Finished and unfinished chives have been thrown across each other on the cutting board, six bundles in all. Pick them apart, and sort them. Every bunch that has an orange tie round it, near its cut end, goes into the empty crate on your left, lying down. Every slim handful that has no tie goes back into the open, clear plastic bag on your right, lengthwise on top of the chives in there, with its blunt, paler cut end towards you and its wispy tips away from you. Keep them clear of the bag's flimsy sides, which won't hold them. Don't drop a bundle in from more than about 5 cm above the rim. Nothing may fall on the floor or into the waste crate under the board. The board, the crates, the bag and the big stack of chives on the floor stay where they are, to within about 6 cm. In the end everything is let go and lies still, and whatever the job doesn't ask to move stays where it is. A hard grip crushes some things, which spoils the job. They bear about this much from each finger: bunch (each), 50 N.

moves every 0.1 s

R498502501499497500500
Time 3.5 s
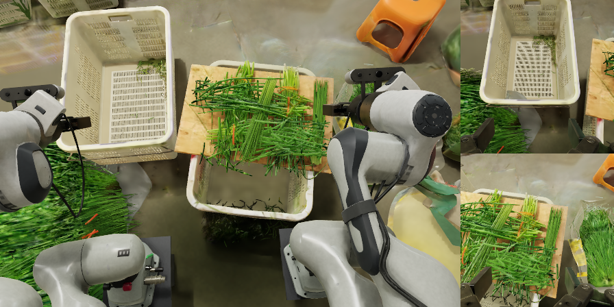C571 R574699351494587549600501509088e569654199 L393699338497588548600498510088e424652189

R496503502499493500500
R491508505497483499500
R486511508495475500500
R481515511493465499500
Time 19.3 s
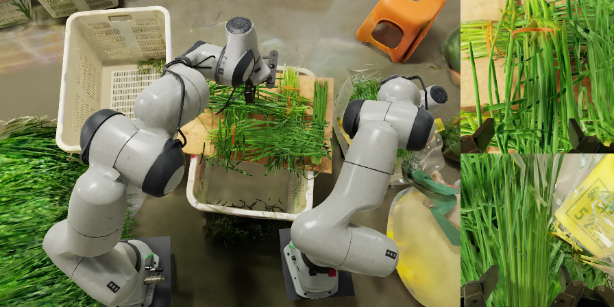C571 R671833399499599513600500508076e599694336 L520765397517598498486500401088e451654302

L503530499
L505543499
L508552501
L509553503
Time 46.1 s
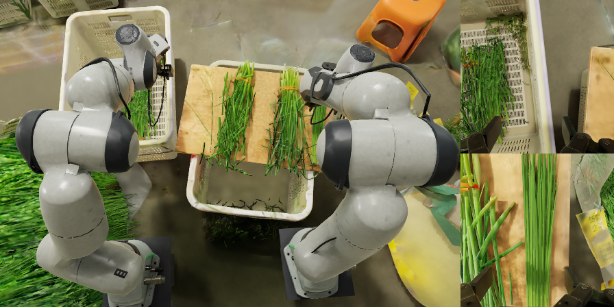C571 R582773384497600500599503488087e564631295 L428774419502598521600498498075e427647305

R508501502499502497500 L572480449497507503507
R506501502 L575484449498508503500
R503501503 L576486449498509502500
R502501503 L576487450498509502500
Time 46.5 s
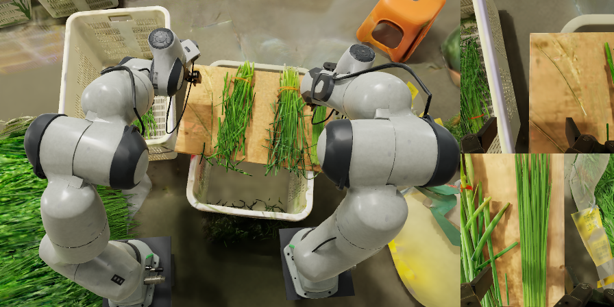C571 R584773384500600500599500486087e564631295 L458770409504598519599498487082e435643298

R501501502 L574487451498509502500
R501502501 L573488453498508503500
R501502501 L568492456499506503505
R501502500 L564495461499505503505
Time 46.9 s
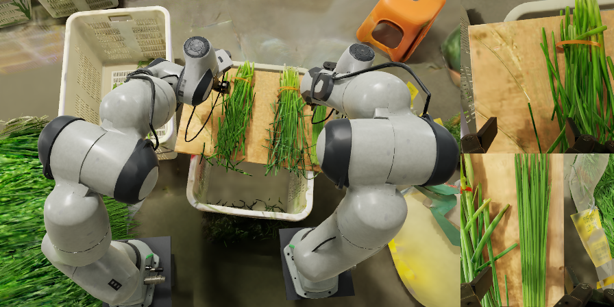C571 R584773385500600500599500486087e564631295 L484769399506598517597498478085e441642294

L551499468500502503505
L541503475500501503500
L525505484500499504500
L515507490500499504500
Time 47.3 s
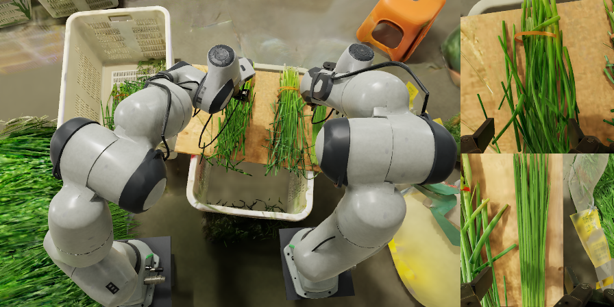C571 R584774385500600500599500486087e563632296 L499768392507598516597497475088e445642292

L504506496501499504500
L498505498501498503500
L495503498501498503500
L495502498501498503500
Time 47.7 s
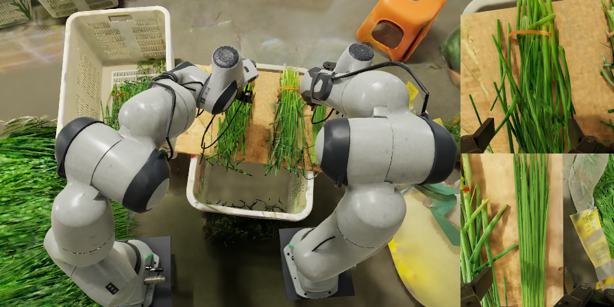C571 R584774385500600500599500486087e563632296 L501769392507598516597497475088e446643293

L495501498501499503500
L495501498501499503500
L495501497
L496501497
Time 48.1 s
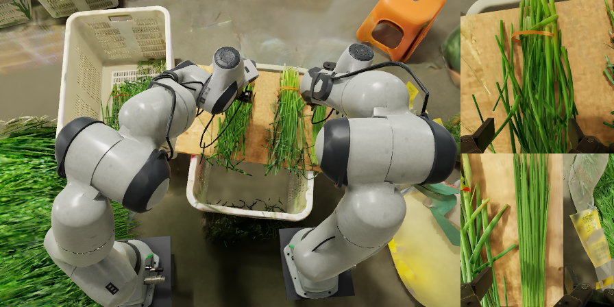C571 R584774385500600500599500486087e563632296 L500769392505598517597499476088e446643293

L497501496
L498501497
L499501497
L498500498
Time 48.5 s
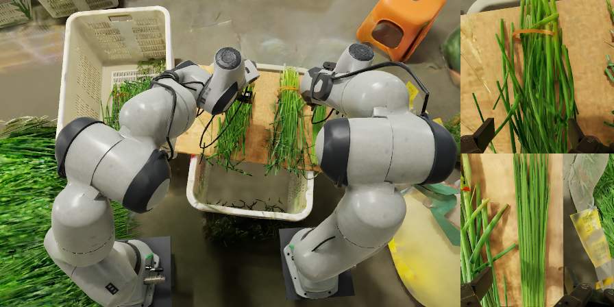C571 R584774385500600500599500486087e563632296 L500770391504598517597500476088e446643293

L498500498
L498500499
hold
hold
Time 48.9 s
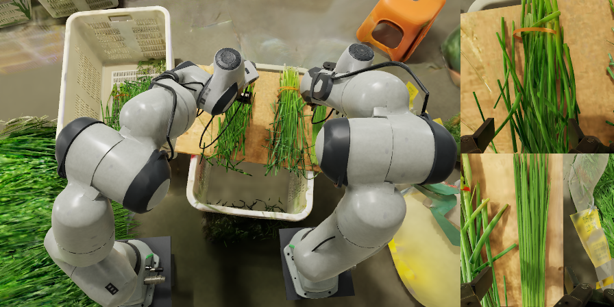C571 R584774385500600499599500486087e563632296 L500770391504599517597500476088e446643293

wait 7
R499504500 L501502500
R499509500 L501506500
R499523500 L502518502500499500500
R500537500 L503529503
R502548500 L505541506
R507556500 L507550508500498500500
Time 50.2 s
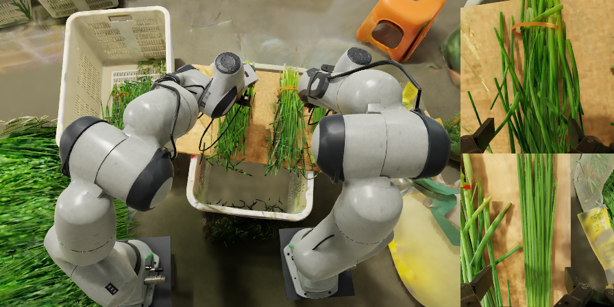C571 R582779384498600500599502486087e562634299 L499776391503599517597501476088e448645294

R509554500 L508551509
R509548501 L510548510
R508536503 L511538512
R507526505 L512531513500498499500
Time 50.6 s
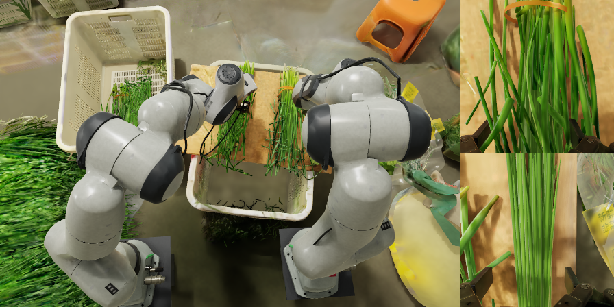C571 R583790383499600499599501486087e559638307 L499787391502599517597502477087e451651299

R507517506 L512522512
R506512506 L511516511
R506510505 L510511509
R506510504 L509509508
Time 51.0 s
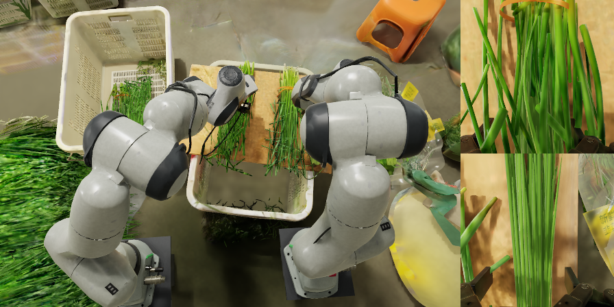C571 R583792384499600499599501486087e559640309 L499791392502599517597502477087e453654301

R506510503 L509507507
R506510503 L509507507
R506510502 L509507507
R505509502 L508508507
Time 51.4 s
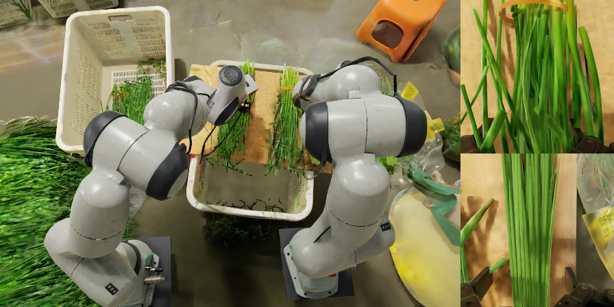C571 R584793384500600500599500486087e559640310 L500791392502598517597502478087e453654301

R503506502 L507508506
R501502502 L505507504
L503504503
R499497501 L501501502
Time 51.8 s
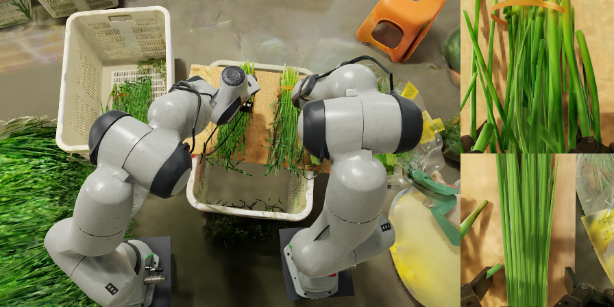C571 R585795385500600499599499487087e558642312 L502794394503598517598501478087e454656302

R499497500
R499497499 L499497499
R499498498 L499497498
R499498498 L499498497
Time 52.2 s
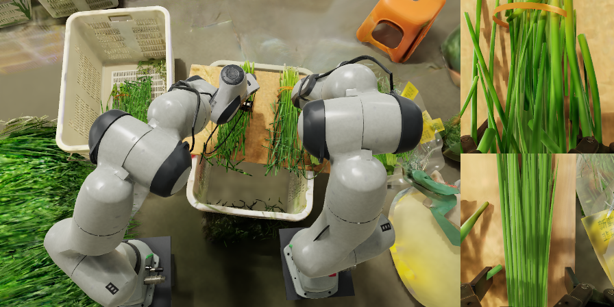C571 R585795385500600500599499487087e558642312 L502794394503598517598500479087e454657303

R499498498 L499498497
R499498498 L499498497
R499498498 L498498497
R499498498 L498498498
R499498498 L498498498
R499497498500501501460 L498497498500500500460
R499497498500501501460 L498497498500500500460
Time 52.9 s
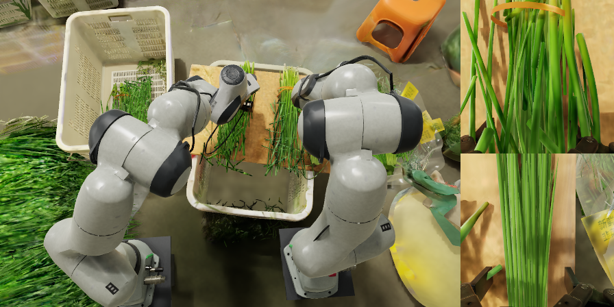C571 R584795385500600500599500486079e558642311 L502794394503598517598500479079e454657303

R499497498500501501460 L498497498500500500460
R499497498500500500460 L498497497500500500460
R499498497499500500460 L497498498500500500460
R499499497499500500460 L497499498500500500460
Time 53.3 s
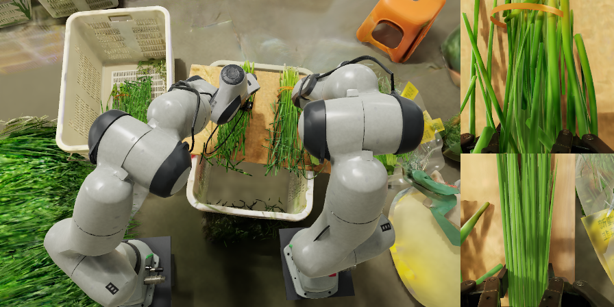C571 R584794385500600500599500486046e559641311 L502793394504598517598500478053e454656303

R499495498499500500460 L496495498500500500460
R500490498499500500460 L496490498500500500460
R501478499500500500460 L493478498
R503465500 L492465499
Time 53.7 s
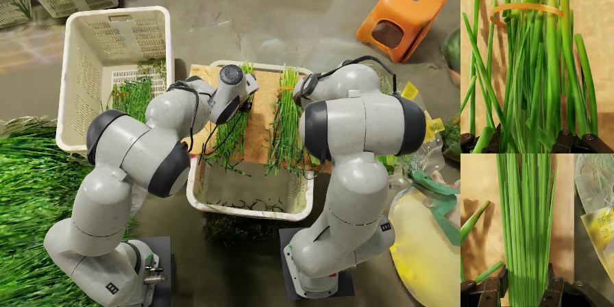C571 R584793384499600499599501486046e559641310 L501793394503599517598500479053e454656302

R508452501 L484452504
R512443502501499499490 L475443508501499500490
R528446505502497499490 L458447515501497500490
R543454508502496499490 L443455519501496500490
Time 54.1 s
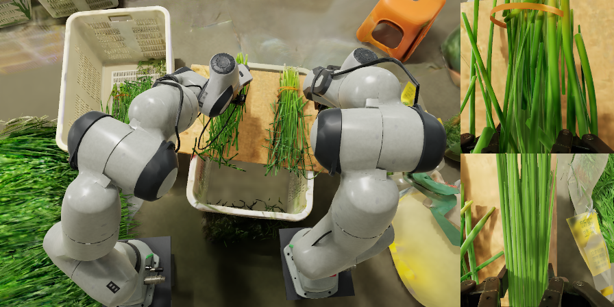C571 R590778386499600500599501488046e563635301 L493780396503599517598500480053e447648299

R564468512503494499490 L427471525501495500490
R580480517503491498490 L418483530501494500490
R591488522503490497490 L414491533501494500490
R593494526503491497490 L415493535502494499490
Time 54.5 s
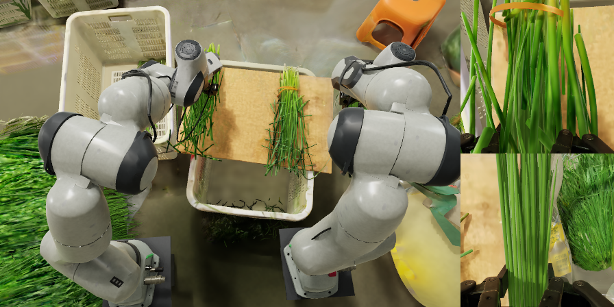C571 R611770387497600505600503495046e570633299 L467776403502599516599501486053e438644299

R587506529502491497490 L417492537503494499490
R580518530502492497490 L419490539504494499490
R569533530501492497490 L421490540504494499490
R561544529500493497490 L422491541504494499490
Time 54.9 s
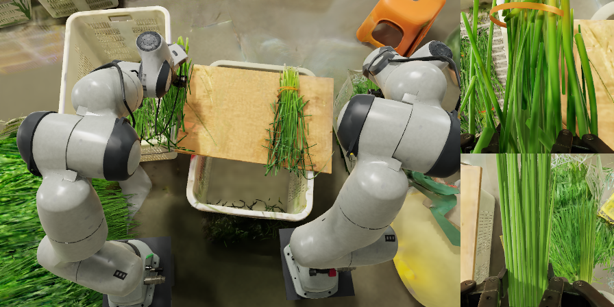C571 R632769391497600509600503502046e575637306 L442776409501599516600500491053e430644302

R551557526500494497490 L427497542504494499490
R544565524501495497490e531550549 L431502545504494500490
R535575521501496497490e532553546 L439515545503495500490
R528581518502497498490 L446527546503495501490
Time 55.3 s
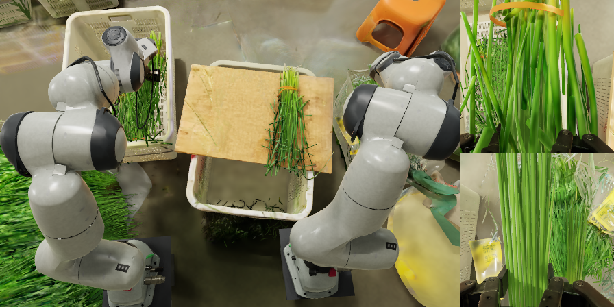C571 R644786394498600509600502507046e583649318 L415777415501598517600500498053e421646306

R522583516 L455542544503496501490
R518582514 L462553543503496501490
R515578514502499498490 L472565540503497500490
R513573514502499498490 L478572537503497500490
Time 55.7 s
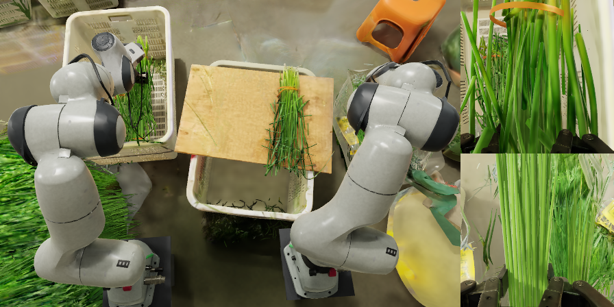C571 R648807395497599510600502508046e590661326 L402791419499599517600500503053e417656315

R512566513502500498490 L487582534504498500490
R512561512 L493589531504498500490
R511554512 L497595529504498500490
R510549511503499499490 L500598528504498500490
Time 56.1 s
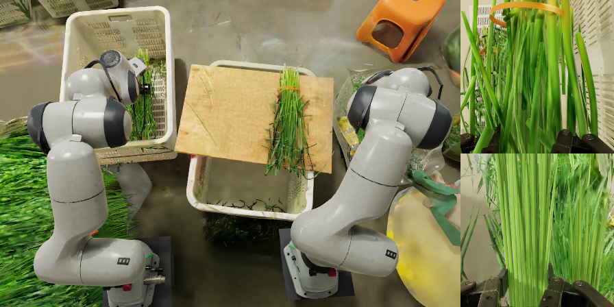C571 R649820395498599511600501507046e594671331 L399813420499599517600500505053e415670324

R509543510503499499490 L500597528504498500490
R508538509 L499595527504498500490
R507531508 L499589527505497500490
R505526508 L499583527505497500490
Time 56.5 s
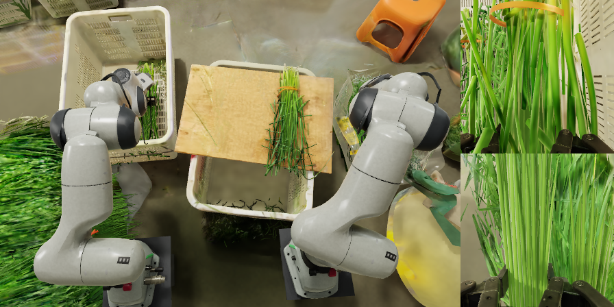C571 R651828396498599512600501508046e597677332 L398843421498599516600501506053e413696331

R504521508 L500574526505497499490
R503518508 L500567525505497499490
R503516507 L501558524505497499490
R503516506 L501551522505497500490
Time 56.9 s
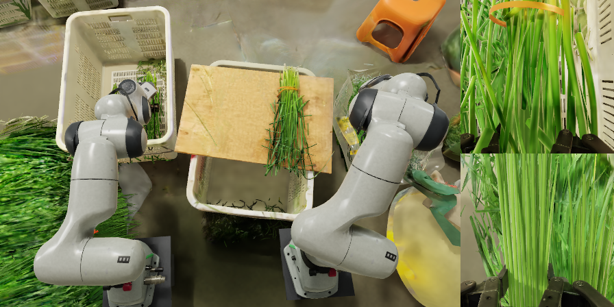C571 R651829396498599512600501508046e598679333 L397862423498598518600501507053e412715331

R502516505501500499520 L502543520504497500490
R502516505501500499520 L502536518503497500490
R502515504501500499520 L502527516503498500490
R502512503500500499515 L500519515503498500490
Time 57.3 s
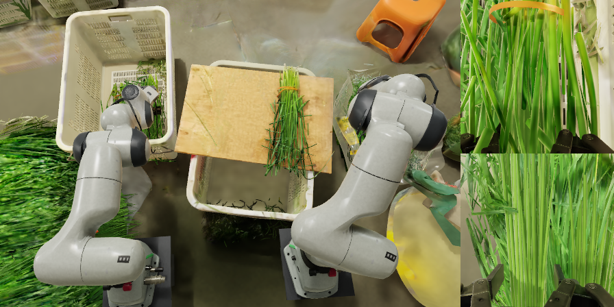C571 R651831397498599513600501508064e598680333 L397871424499598519600500508053e412727329

R501508501 L500512513502499501522
R500504500 L500508511502499501522
L501505510502499501522
R500498499 L501505508501499501517
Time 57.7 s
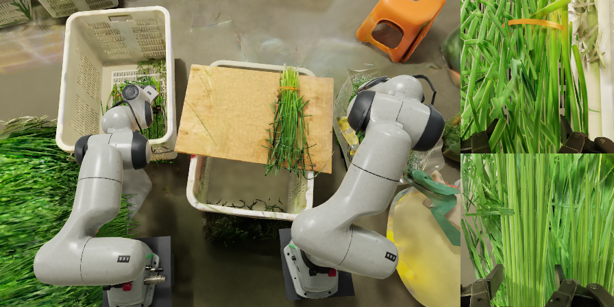C571 R652833398499599513600500508066e598683334 L397872427499598520600499509072e411731328

R499498499 L501507505501499501505
R499498498 L501510501
R499498498 L500510501
R499498498 L501508503
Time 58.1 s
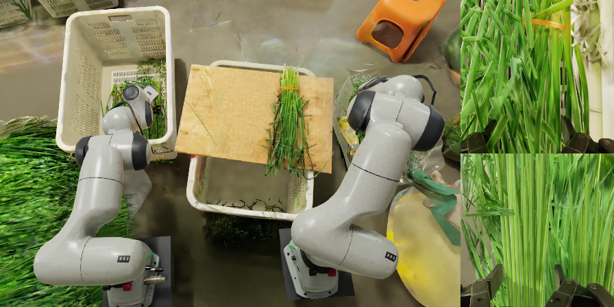C571 R652833398499599513600500508066e598683334 L397874426499598520599499510075e411732327

R499498498 L501503506
R499498498 L501499507
R499498498 L500496507
R499498498 L498496504
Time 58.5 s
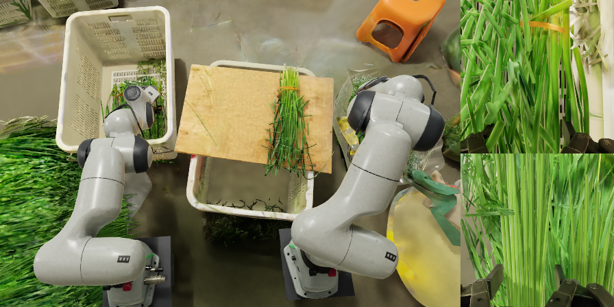C571 R652833398499599513600500508066e598683334 L397875428498598521600500509075e411735326

R499498498 L499498501
R499498498
R498498498 L501500497
R498498498 L501500497
R498498499 L501500497
R498498499 L501500497
R498498498 L501500497
R498498498 L501500497
R498499498 L501500497
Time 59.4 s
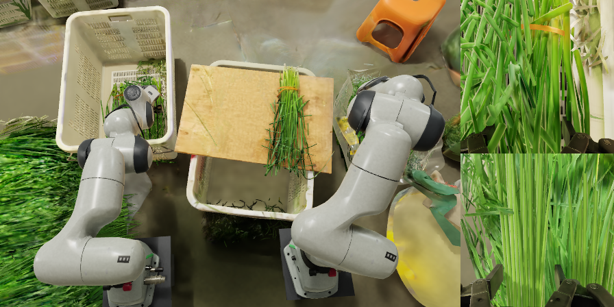C571 R652833398499599513600500508066e598683334 L397874428498598521600500509075e411735326

R498499499 L500499498
hold
L500498500
L500498500
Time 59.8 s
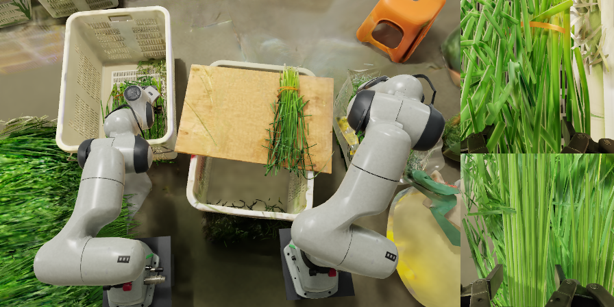C571 R651833398499599513600500508066e598682334 L397875427498598521600500509075e412735327

L500498500
L500498500
R501497500 L500494500
R501494500 L501491500
R501483499 L502480499
R500474498 L503471498
R499458495 L505456496
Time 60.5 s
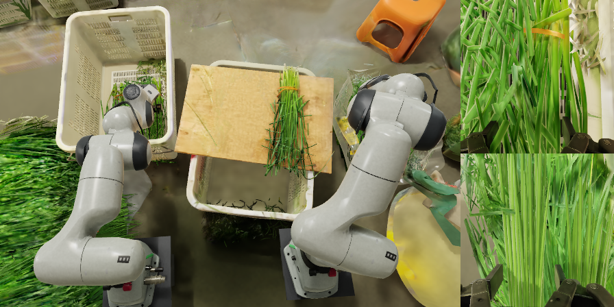C571 R652829398499599513600500508066e597679333 L397871428497598522600501510075e412729328

R498445493501500500500 L506443494
R497427488502499500506 L508426491
R496414484502499501506 L508412487
R495403481502499501511 L509402484
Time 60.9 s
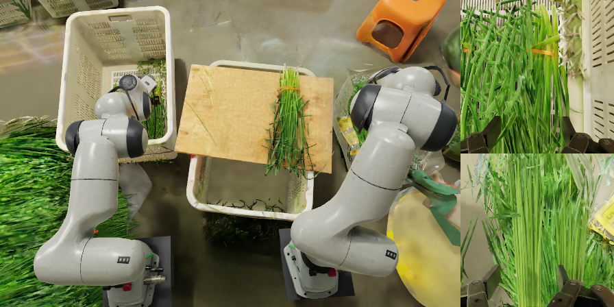C571 R653809396499599515600500507072e593664327 L398852430497597523599500510075e413709331

R495397478502498501505 L509397480
R495396478502499500509 L509396478
R494397478502499500505 L508397477
R495403480502499499509 L508400477497501500500
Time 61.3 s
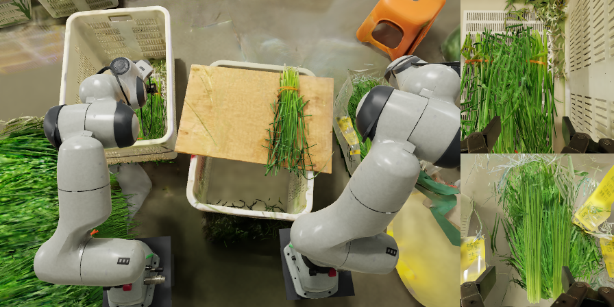C571 R653779391498598517600501507081e587645312 L401822428498597523599499510075e415681328

R495409483502499499505 L508402478497501501500
R497424486502499499507 L512409479
R499436490 L518415480
R501455493 L528426479
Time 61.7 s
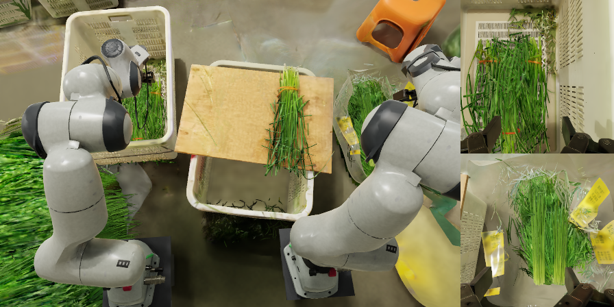C571 R652755386496598520600503507088e583634297 L406795424498598522600500509075e419660318

R504469497501499497500 L535434479498501500500
R505484500500499497500 L544445478
R506492502500499497500 L550452478499502501500
R506496503499498497500 L559462477499503501500
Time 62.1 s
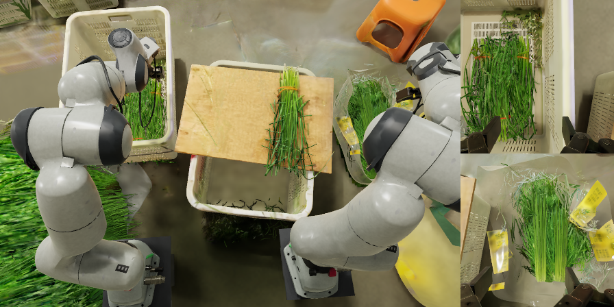C571 R651751384496598521600503507088e583632292 L421779418499598520600500508075e424648307

R507496504499498497500 L566469476499503501500
R508495505499498496500 L575477474499503501500
R508495505500499496500 L580483474500503501500
R508494506500499497500 L583487474500503501505
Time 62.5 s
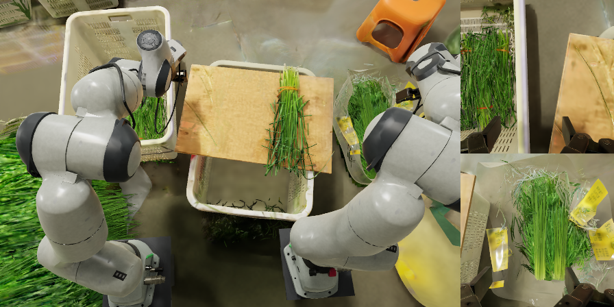C571 R651751384496598519600502508088e583632292 L445773410499598519600500505075e431643300

R508494506 L584489474500503501505
R506495505 L584489475500504501506
R505498504 L584488477500504500500
R503501502 L585487478500503500500
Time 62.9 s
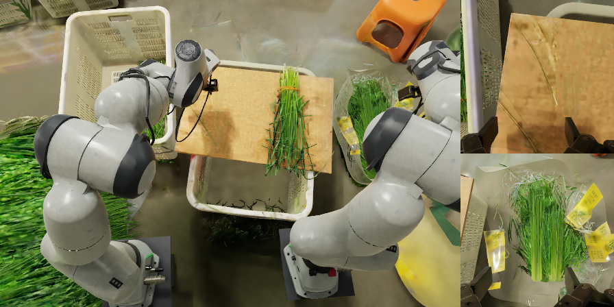C571 R652749386498598520600500508088e583632292 L472773400500598519600500501081e439642296

R502502500 L586486479499503500500
R501503500 L588486482499503501500
R501503500 L591486484500503501500
R501503500 L593488487500503501500
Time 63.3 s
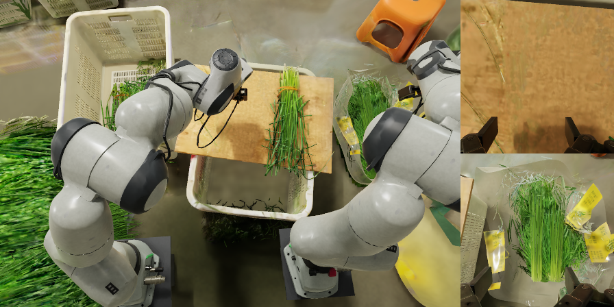C571 R652749386498598520600500508088e583632292 L498769390501598517600500498081e446643292

R501503500 L595492489500503501500
R501503500 L596497491500504501506
R501503500 L598501492501504501506
R501503500 L594507494501503501506
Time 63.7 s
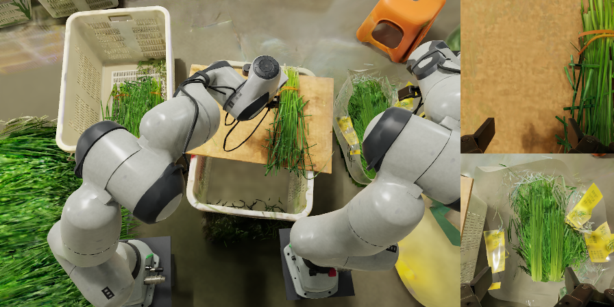C571 R652749386498598520600500508088e583632293 L524766381501599517600500495087e455646290

R501502500 L591511495
L578513499
L568514502
R501499501 L551513507
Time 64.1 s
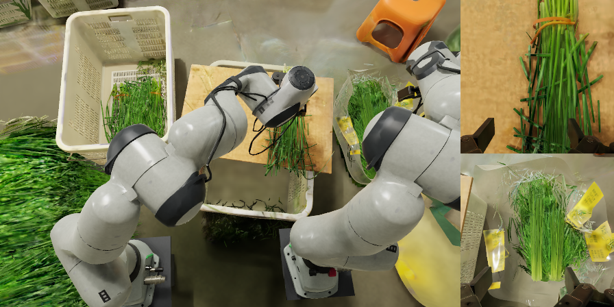C571 R652750385498598520600501508088e583632293 L545769376501599517600500493087e464654291

R501499501 L539510510
L526506513
L518503513
L514501513
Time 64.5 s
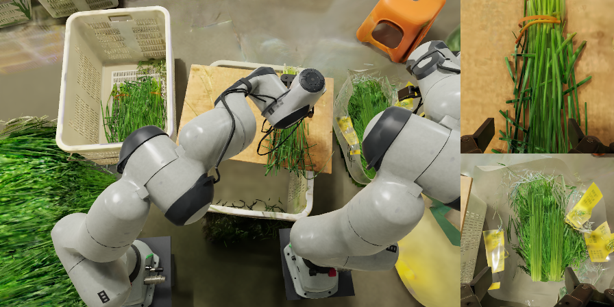C571 R653750386498598520600500508088e583632293 L550771376500599517600501494087e468659292

L512500511
L511500511
L511501511
L512500511
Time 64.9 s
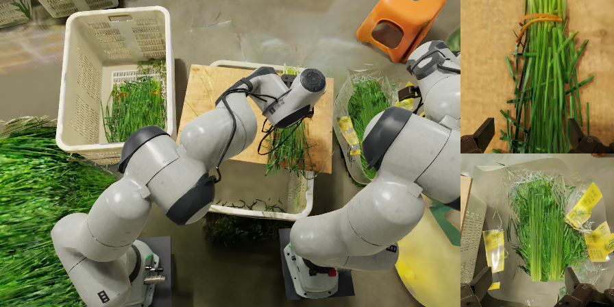C571 R653750385498598520600500508088e583632293 L550772376499599516600502494087e468660292

L513497511
L512492511
L509489508
L505489505
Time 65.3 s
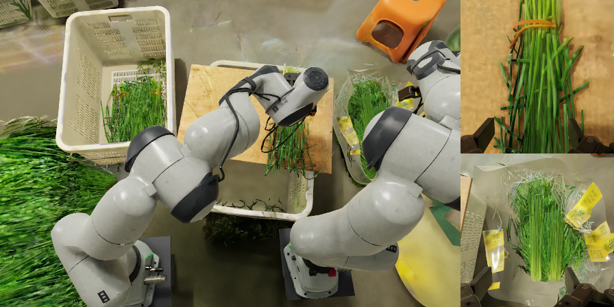C571 R653750385498598520600500508088e583632293 L553772379500598518600501494087e470663294

L502492501
L499497499
L498499497
L498500496
L498500496
L498500497
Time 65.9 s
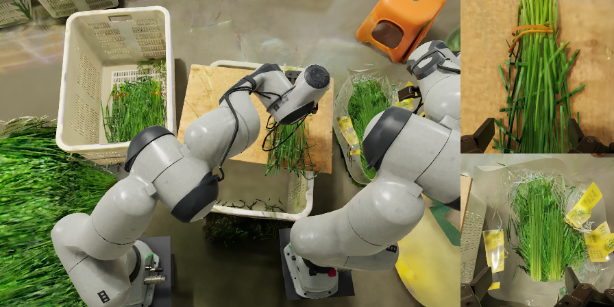C571 R653750385498598520600500508088e583632293 L554771380500598518600501494087e470663294

L497500497
L497500498
L497500498
L497499498
L498499498
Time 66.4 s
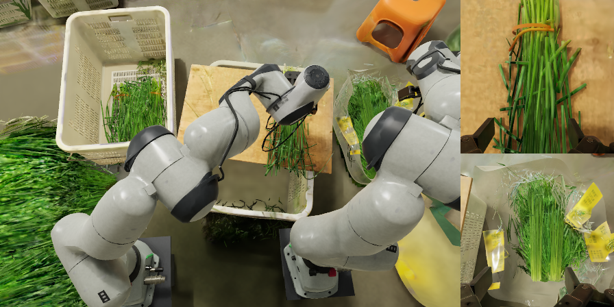C571 R653750386498598520600500508088e583632293 L553772379500598518600501494087e470663294

L499498498
L499497499
L500497499
L500498500
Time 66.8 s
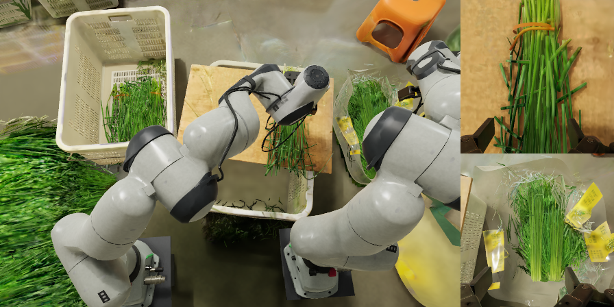C571 R653750386498598520600500508088e583632293 L553771379500598517600501494087e469662294

hold
hold
hold
hold
hold
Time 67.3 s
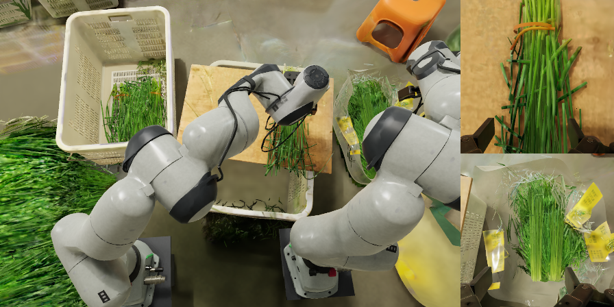C571 R653750386498598520600500508088e583632293 L553771379500598517600501494087e469662293

hold
L501504502
L501508502
L502520503
L503530505
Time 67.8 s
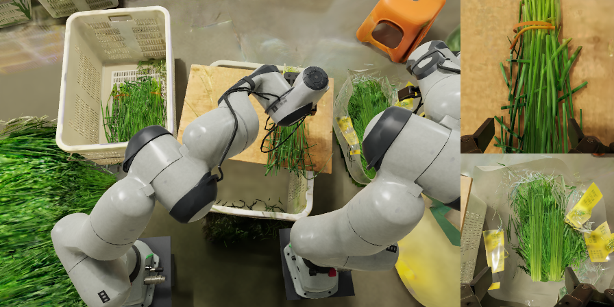C571 R653750386498598520600500508088e583632293 L552772379500598518600501494087e469662294

L505542507
L507550510500499500500
L509550511
L511546512
